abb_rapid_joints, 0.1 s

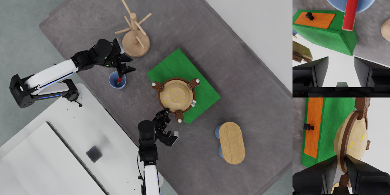R joints 55 70 54 -23 34 113, 283 -78 211, 81 19 -55, 53 16 83, 18. L joints -9 61 45 -22 25 -9, 307 179 180, 61 -54 -59, 35 84 -41, 51. Camera 176 -70 1286, 7 9 -99, 75 -66 0
T_ROB_R: MoveAbsJ [54.6,69.9,53.7,-23.5,34.0,112.9], vmax, fine, tool0;
T_ROB_R: g_MoveTo 18.2;
T_ROB_L: MoveAbsJ [-8.8,61.3,44.7,-22.3,25.2,-9.1], vmax, fine, tool0;
T_ROB_L: g_MoveTo 50.5;

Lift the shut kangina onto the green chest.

T_ROB_R: MoveAbsJ [56.0,77.2,61.8,-28.7,46.4,124.9], vmax, fine, tool0;
T_ROB_R: g_MoveTo 0.0;
T_ROB_L: g_MoveTo 49.8;
